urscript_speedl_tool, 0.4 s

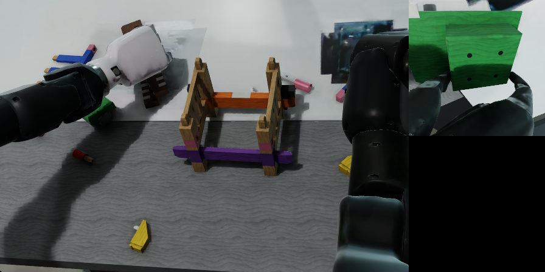R 238 665 605, 33 94 6, 48 -23 85, 73, tips 2 72 175, 4 166 184, -7 91 119, -28 92 121, -46 95 119. L -240 682 734, -21 71 67, 95 0 31, 48, tips 14 96 165, 16 166 170, 22 103 108, 41 105 108, 58 110 105. Camera 720, -15 77 62, 98 19 0

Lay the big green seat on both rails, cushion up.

speedl(in_tool([0.092, -0.006, -0.223, -0.34, 0.15, -0.26]), a=5) # right
rq_move(178) # right
set_thumb([0.000, 0.000, 0.000]) # right
set_index([0.000, 0.000, 0.000]) # right
set_middle([0.000, 0.000, 0.000]) # right
set_ring([0.000, 0.000, 0.000]) # right
set_little([0.000, 0.000, 0.000]) # right
speedl(in_tool([0.000, 0.000, 0.000, 0.00, 0.00, 0.00]), a=5) # left
rq_move(114) # left
set_thumb([0.000, 0.000, 0.000]) # left
set_index([0.000, 0.000, 0.000]) # left
set_middle([0.000, 0.000, 0.000]) # left
set_ring([0.000, 0.000, 0.000]) # left
set_little([0.000, 0.000, 0.000]) # left
